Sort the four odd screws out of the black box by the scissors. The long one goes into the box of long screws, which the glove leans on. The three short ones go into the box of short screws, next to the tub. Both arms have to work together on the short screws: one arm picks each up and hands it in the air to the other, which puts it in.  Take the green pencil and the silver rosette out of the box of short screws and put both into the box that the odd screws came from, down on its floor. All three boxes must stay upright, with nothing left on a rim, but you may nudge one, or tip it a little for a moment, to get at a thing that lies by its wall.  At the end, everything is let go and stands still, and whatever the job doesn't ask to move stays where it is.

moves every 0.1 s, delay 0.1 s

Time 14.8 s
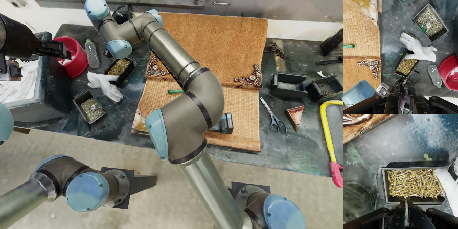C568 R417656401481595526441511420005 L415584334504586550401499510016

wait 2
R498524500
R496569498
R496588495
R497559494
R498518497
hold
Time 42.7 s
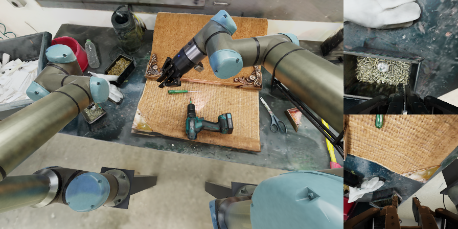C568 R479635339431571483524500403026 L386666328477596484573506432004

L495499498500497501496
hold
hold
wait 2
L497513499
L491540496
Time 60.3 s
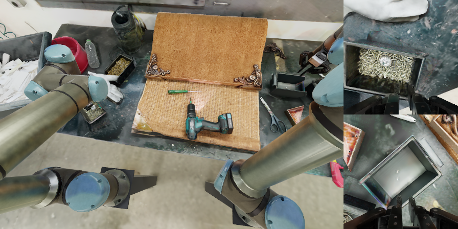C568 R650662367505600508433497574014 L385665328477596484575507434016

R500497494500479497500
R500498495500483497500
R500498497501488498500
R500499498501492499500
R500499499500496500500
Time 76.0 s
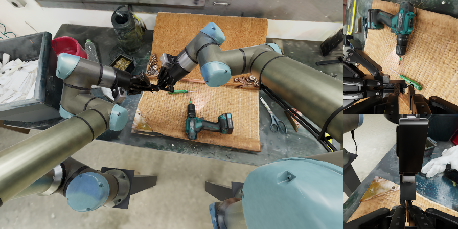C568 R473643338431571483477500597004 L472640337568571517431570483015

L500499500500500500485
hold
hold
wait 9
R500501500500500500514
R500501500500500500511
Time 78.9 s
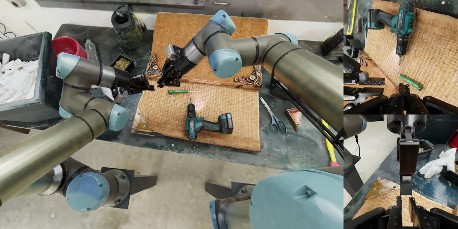C568 R478635339431570483476500597014 L472640337568571517431570483002

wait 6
L498502501499499500498
L493505504497495501498
L484510507492490503498
L475516511488484506498
L467521513484479507498
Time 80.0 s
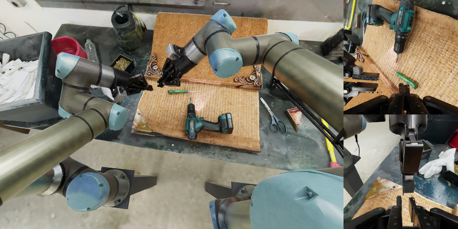C568 R479635339431570483477500597014 L467642339564575518431566470002

L459524514482473509498
L451526513480469510498
L445527510479466511498
L440528507479463511498
L435527502479461512498
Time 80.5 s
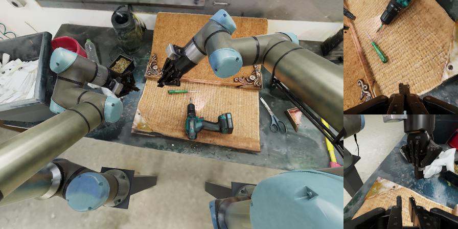C568 R479635339431570483477500597014 L446654344542589518450540423002

L431525498480460513498
L429522493481459514498
L429519488482459515498
L431515484484460515498
L434511481486462515498
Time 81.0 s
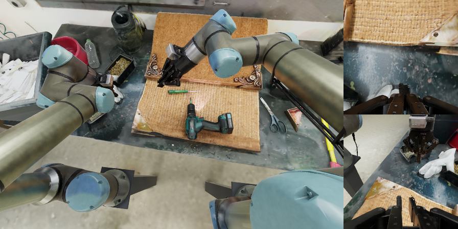C568 R479635339431570483477500597014 L414663341512599507504507400002

L438508479488464515498
L443505478490468515498
L449503479491472514498
L456501480493476512498
L465499483495480510498
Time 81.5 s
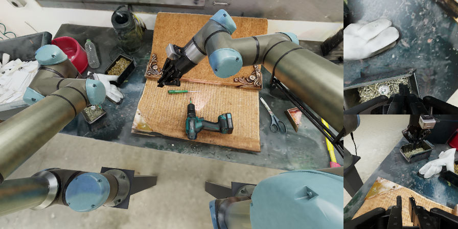C568 R479635339431570483477500597014 L389665332489599492551498414002

L474499487497485508498
L484499492498491505498
L492500497499496502498
L498500499
L499500500
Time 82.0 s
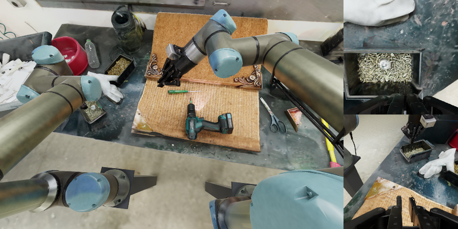C568 R479635339431570483477500597014 L383665328484598487562500422002

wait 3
L497513499
L493541497
L489565492
L490560489
L494532492
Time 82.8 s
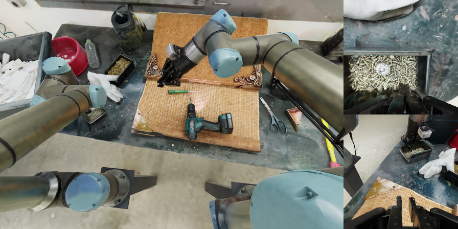C568 R479635339431570483477500597014 L380682326484598487562500422002

L498509496
hold
hold
hold
L500500499500500500514
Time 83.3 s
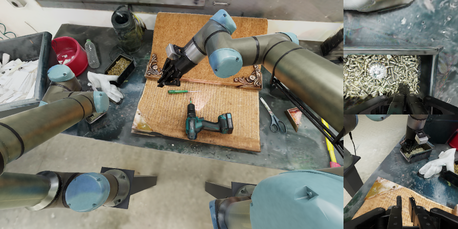C568 R479635339431570483477500597014 L379685326484598487562500422002

L500500499500500500514
L500500500500500500513
hold
hold
hold
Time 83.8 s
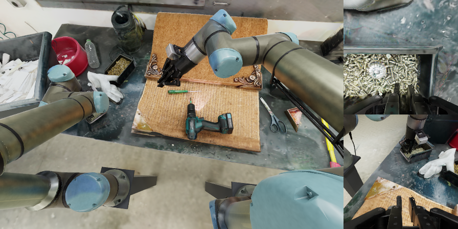C568 R479635339431570483477500597014 L379685325484598487562500422016

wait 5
L501497500
L501494500
L503485502
L504478504
L507466506
L508459506
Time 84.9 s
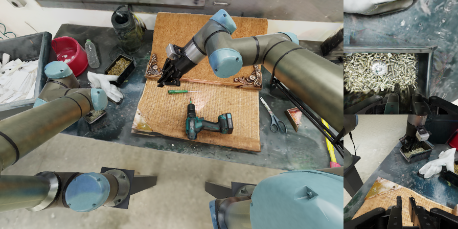C568 R479635339431570483477500597014 L380678326484598487562500422016

L508460506
L506467505
L504482503
L502492502
hold
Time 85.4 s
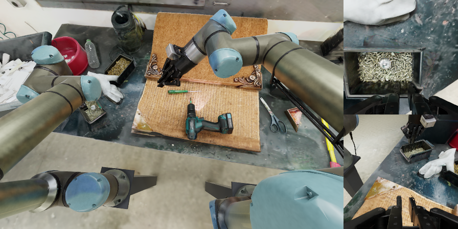C568 R479635339431570483477500597014 L382665328484598487562500422016

hold
R504502503501499499500
R516505512504499498500
R535511525508498495500
R555518538511497493500
R575523547514496490500
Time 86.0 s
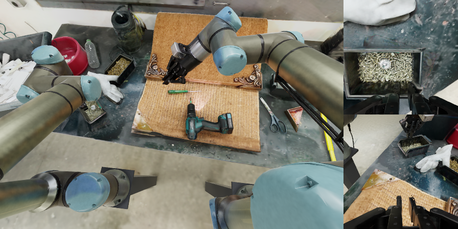C568 R489638346435575488474493596014 L382665328484598487562500422016

R593525552516495488500
R610527552517493486500
R624528549516491483500
R637528542515491481500
R646526533512490480500
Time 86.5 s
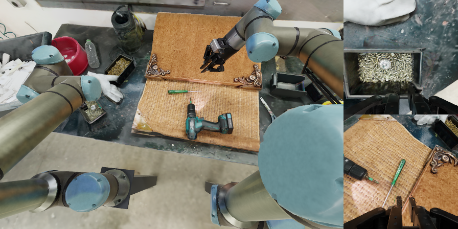C568 R540649369455589503460477589014 L382665328484598487562500422016

R651524521509490479500
R650521509506489479500
R646518496503489480500
R638515487501489482500
R625512479498490484500
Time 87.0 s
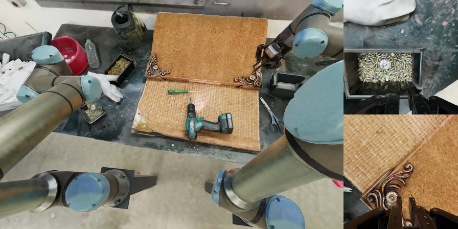C568 R607658372484599507439485578014 L382665328484598487562500422016

R608509475497492486500
R588507475496494489500
R566505478497495492500
R540504486497497495500
R517502493499498498500
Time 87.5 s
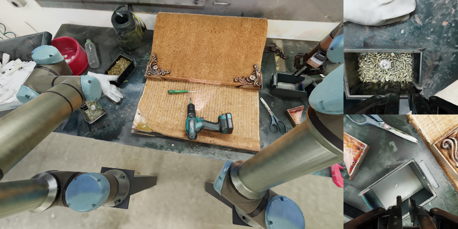C568 R645660362501600502430499572014 L382665328484598487562500422016

R504502499
hold
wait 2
L502500500500501499500
L507501503501504498500
L514501507502509495500
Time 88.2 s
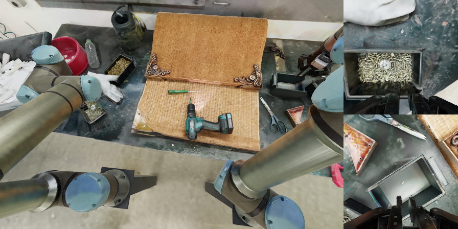C568 R646661361501600501430500571014 L383665328485598488561500421016

L522501511503513493500
L530500514504518491500
L537499516505521489500
L543498518507526488500
L548495518509528487500
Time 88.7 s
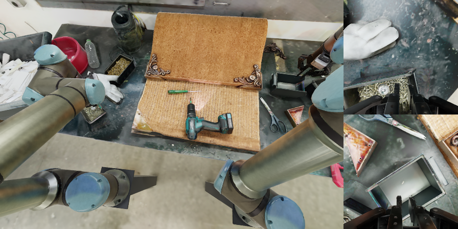C568 R646661362501600501430500571014 L397665335497600497537498407016

L553493518510532486500
L557490517512534486500
L560487515513536486500
L561484512515536486500
L561481509516537487500
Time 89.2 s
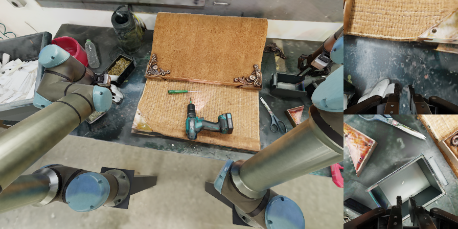C568 R646661362501600501430500571014 L423660342522597512485515402016

L561478505518538487500
L560476501519537488500
L557474498520536488500
L553474495520534490500
L548474492520531491500
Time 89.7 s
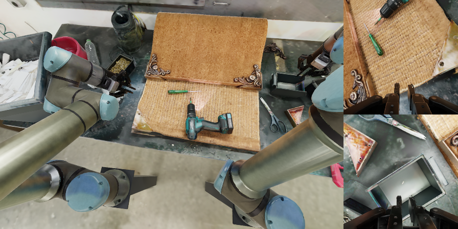C568 R646661362501600501430500571014 L450649343549585519442548434016

L543475490519528491500
L537477489517525492500
L531480489515522493500
L525484490513517495500
L518488492510512496500
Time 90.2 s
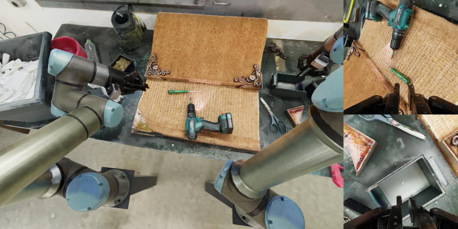C568 R646661362501600501430500571014 L466639338566573517431568475016

L511492495506507497500
L504496498503504499500
hold
hold
hold
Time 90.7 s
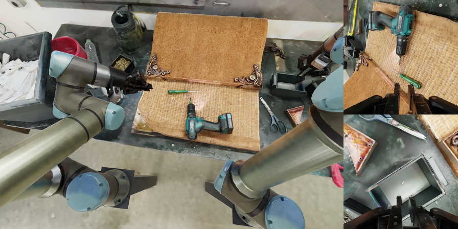C568 R646661362501600501430500571014 L469637337569571517431571483016

hold
R501517501
R501554502
R500586501
R498581498
R498543498
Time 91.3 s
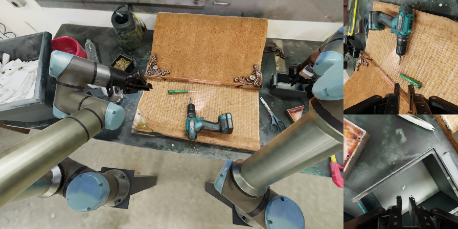C568 R646685362501600501430500571014 L469637337568571517431571484016

R499512499
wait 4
R500501500
R500502500
R500502500
R500503500
R499503500
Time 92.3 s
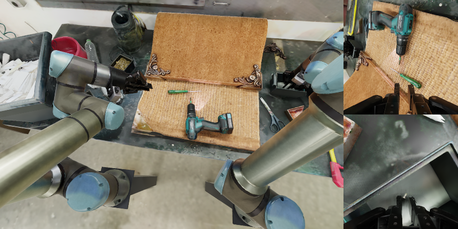C568 R646688362501600501430500571014 L469637337568571517431571484016

R499504500
R499503500
R500503499
hold
hold
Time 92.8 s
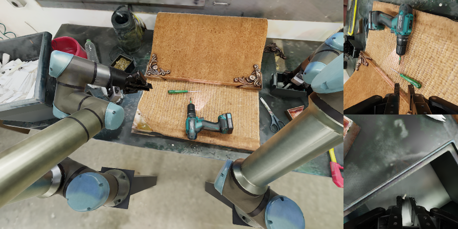C568 R645689362501600501430500571014 L469637337568571517431571484016

hold
hold
R500502500
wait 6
R500500500500500500486
R500500500500500500486
R500500500500500500487
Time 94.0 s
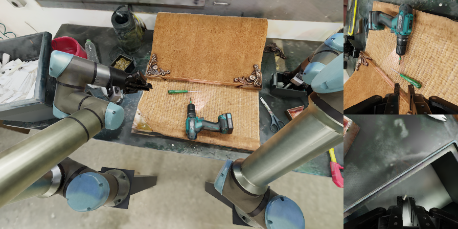C568 R646690362501600501430500571004 L469637337568571517431571484016

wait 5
R500496500
R500492500
R500475500
R501460501
R501446501
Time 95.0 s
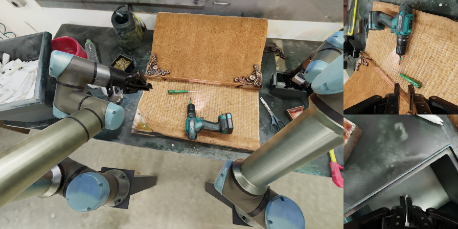C568 R645683361501600501430500571004 L469637337568571517431571484016

R501442501
R501447501
R501456501
R500476500
R500488500
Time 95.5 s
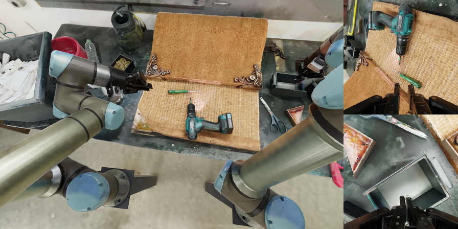C568 R646663362501600501430500571004 L469637337568571517431571484016

R500498500
R500498501
R500498501
R500498500
hold
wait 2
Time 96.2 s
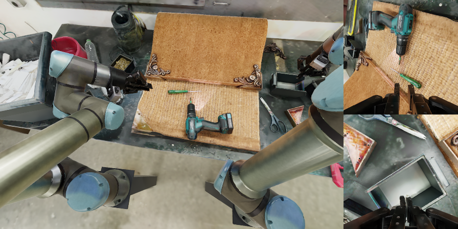C568 R646662362501600502430500571004 L469637337568571517431571484016

hold
R496500502
R482500507501501502496
R461500515502503505496
R439500522503505508496
R420499525504506510496
R402498525504507512496
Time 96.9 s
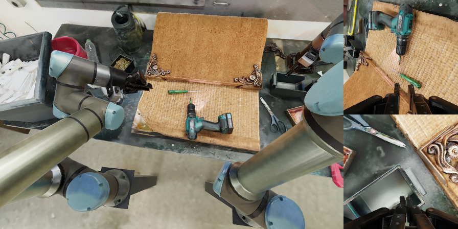C568 R626662369493600505434491575004 L469637337568571517431571484016

R387496522502508514496
R375493517500509516496
R365491509498510518496
R359489499496510519496
R357487488493510519496
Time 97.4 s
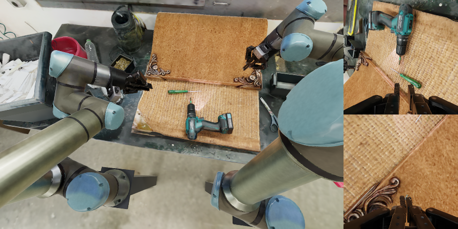C568 R570659375469595508450476583004 L469637337568571517431571484016

R359485476491509519496
R364483466488509518496
R372482458486508517496
R382481452485507515496
R394481448484506514496
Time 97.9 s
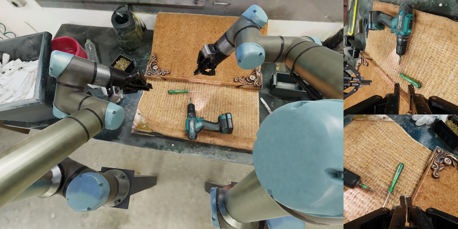C568 R509651360444583497468482593004 L469637337568571517431571484016

R408481448484505512496
R424483452485504510496
R440486458488503507496
R457490467491502505496
R474493479494501503496
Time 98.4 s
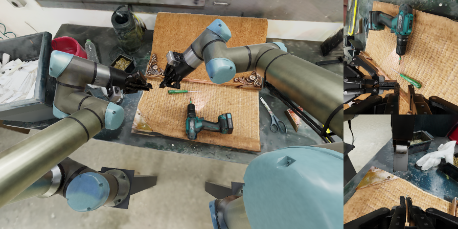C568 R476644340432572485476498597004 L469637337568571517431571484016

R489497491497500501496
R497499497
hold
hold
hold
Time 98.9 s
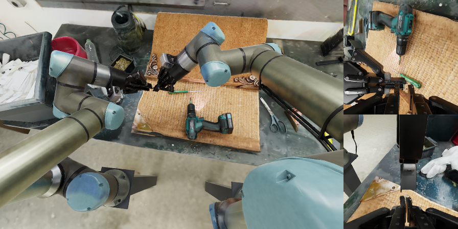C568 R473643338431571483476500597004 L469637337568571517431571484016

L501501500
L501502500
L502503500
L502503500
L502503500
L502503500
L502503500
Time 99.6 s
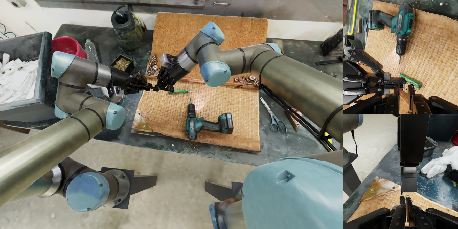C568 R473643337431571483476500597004 L470638337569571517431571484016

L503503500
L502502500
L502502499
L501502499
L502502500
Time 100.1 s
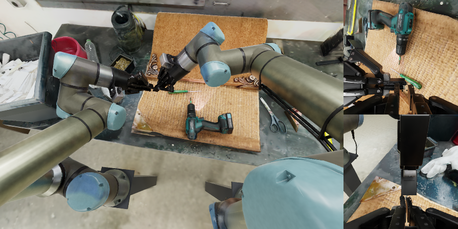C568 R473643337431571483476500597004 L470639337569571517431571484016

L502502500
L503502500
L503502500
L502503500
L501502500
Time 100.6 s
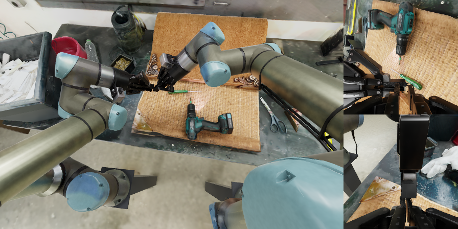C568 R473643337431571483476500597004 L471640337569571517431571484016

hold
L501501500
L501502500
L502502500
L501501500
L501501500
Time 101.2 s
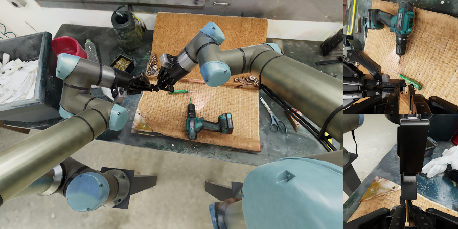C568 R473643337432571483476500597004 L472640338568571517431571484016

L500500500
hold
L499499499
L499498499
hold
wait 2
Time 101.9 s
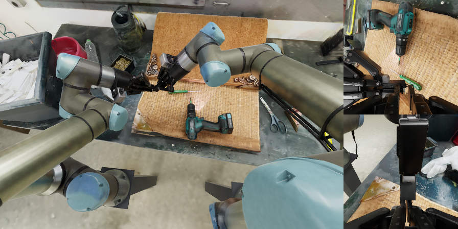C568 R473643337431571483476500597004 L472640337568571517431570483016

hold
L500499501500500500485
L500500501500500500485
L500500500500500500486
hold
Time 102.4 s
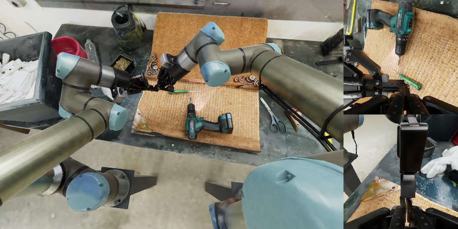C568 R473643338431571483476500597004 L471640337568571517431570483002

hold
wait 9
R500500500500500500539
R500500500500500500539
R500500500500500500538
R500500500500500500525
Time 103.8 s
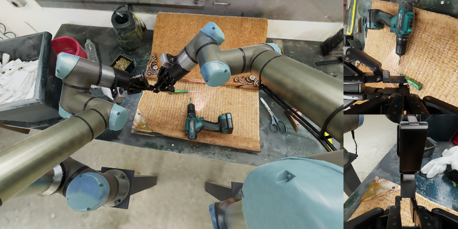C568 R473643338431571483476500597030 L471640337568571517431570483002

R500500500500500500512
hold
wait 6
R504496501
R508492502
R515480504
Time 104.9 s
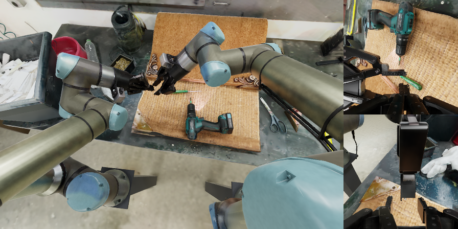C568 R474642338431571483476500597043 L472640337568571517431570483002

R520471505
R515477505
R507490503
hold
hold
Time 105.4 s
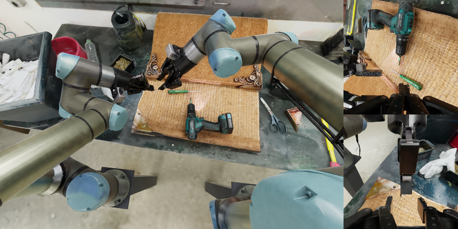C568 R478635339431571483476500597043 L472640337568571517431570483002

hold
L499501501499499500498
L495504504497496501498
L490508508493492502498
L484512512489488504498
L479516514485484505498
L473520516482479507498
L468522516480475508498
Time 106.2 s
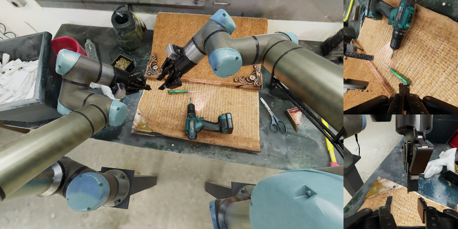C568 R479635339431571483476500597043 L464646342561578516433561458002

L463524516479473509498
L458525514477470509498
L454526513476468510498
L450525509476465511498
L447524506476464513498
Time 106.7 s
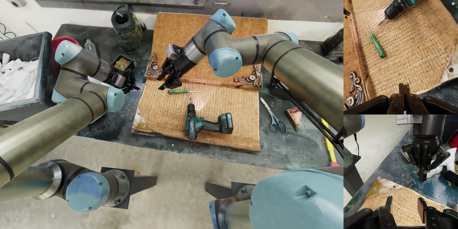C568 R479635339431571483476500597043 L446657348541591510458528414002

L444523502477463514498
L442521498477462515498
L442518494479462515498
L442514491480463516498
L443511488481465517498
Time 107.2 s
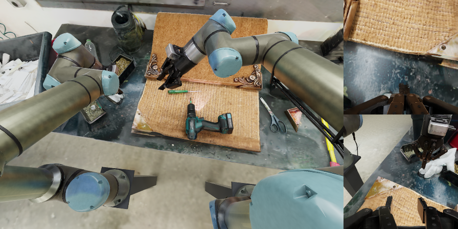C568 R479635339431571483476500597043 L420666346517598493513491401002

L445508486482466517498
L447506484484467517498
L451503483486470517498
L455501482487473517498
L460498483489476516498
